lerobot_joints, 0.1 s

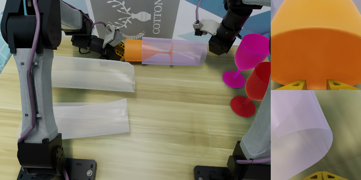R joints -1 116 87 -52 -1 -60, 418 -237 57, 16 2 -99, 84 -52 13, 0. L joints 1 138 91 -43 65 96, 430 90 16, 2 -91 -42, -100 2 -9, 19. Camera -82 1 551, 54 6 -84, 6 -100 -3
{"right_j1.pos": -1.2, "right_j2.pos": 116.2, "right_j3.pos": 87.1, "right_j4.pos": -51.6, "right_j5.pos": -1.2, "right_j6.pos": -59.8, "right_grip.pos": 0, "left_j1.pos": 1.5, "left_j2.pos": 138.0, "left_j3.pos": 90.6, "left_j4.pos": -42.8, "left_j5.pos": 65.1, "left_j6.pos": 95.6, "left_grip.pos": 20}

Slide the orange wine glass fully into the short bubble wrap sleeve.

{"right_j1.pos": -1.0, "right_j2.pos": 116.4, "right_j3.pos": 86.7, "right_j4.pos": -52.4, "right_j5.pos": -1.7, "right_j6.pos": -59.5, "right_grip.pos": 0, "left_j1.pos": -2.0, "left_j2.pos": 136.3, "left_j3.pos": 85.7, "left_j4.pos": -25.5, "left_j5.pos": 72.2, "left_j6.pos": 81.3, "left_grip.pos": 20}
